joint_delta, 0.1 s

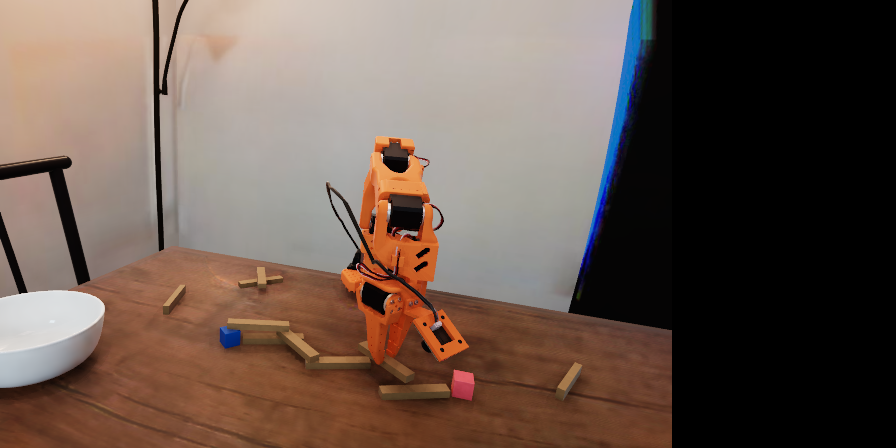R joints -14 22 -4 71 -47, 228 47 35, 0 -2 -100, -80 60 -1, 11. Camera 635 88 275, -94 -23 -24, -26 96 8

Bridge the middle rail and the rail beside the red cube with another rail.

R500508519474495495
